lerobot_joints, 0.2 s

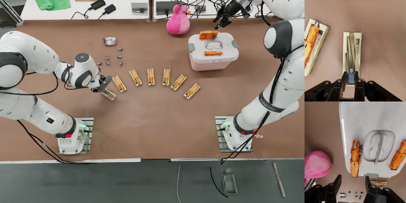R joints 18 17 -21 -101 38 109 70, 626 -412 271, -2 49 -87, -100 -4 0, 53. L joints -30 -4 0 -169 -1 166 93, 277 364 45, -1 -1 -100, -84 55 0, 18. Camera -233 21 1052, 38 -1 -93, -2 -100 0
{"right_j1.pos": 18.0, "right_j2.pos": 16.9, "right_j3.pos": -21.5, "right_j4.pos": -100.8, "right_j5.pos": 37.9, "right_j6.pos": 109.4, "right_j7.pos": 69.5, "right_grip.pos": 63, "left_j1.pos": -30.5, "left_j2.pos": -4.1, "left_j3.pos": -0.3, "left_j4.pos": -169.3, "left_j5.pos": -1.5, "left_j6.pos": 165.6, "left_j7.pos": 93.1, "left_grip.pos": 21}

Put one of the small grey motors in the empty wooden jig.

{"right_j1.pos": 18.0, "right_j2.pos": 17.2, "right_j3.pos": -21.5, "right_j4.pos": -100.6, "right_j5.pos": 38.0, "right_j6.pos": 109.6, "right_j7.pos": 69.4, "right_grip.pos": 62, "left_j1.pos": -29.8, "left_j2.pos": -2.7, "left_j3.pos": -0.3, "left_j4.pos": -168.4, "left_j5.pos": 1.1, "left_j6.pos": 166.0, "left_j7.pos": 92.4, "left_grip.pos": 0}
